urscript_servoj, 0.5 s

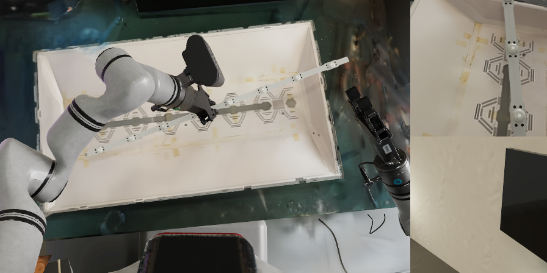R joints -7 97 -105 -54 1 -95 107, 314 -254 354, 62 58 54, 63 4 -77, 35. L joints -55 -111 102 74 125 83 -159, 365 -22 109, 8 -42 -90, -95 -32 6, 14. Camera 158 -3 897, 17 0 -98, 0 -100 0
servoj([-0.1233, 1.6889, -1.8273, -0.9366, 0.0149, -1.6613, 1.8676]) # right
rq_move(120) # right
servoj([-0.9526, -1.9447, 1.7818, 1.2890, 2.1874, 1.4511, -2.7704]) # left
rq_move(201) # left

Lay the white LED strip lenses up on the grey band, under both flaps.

rq_move(115) # right
servoj([-0.9526, -1.9561, 1.8633, 1.2730, 2.2278, 1.3831, -2.7833]) # left
rq_move(255) # left
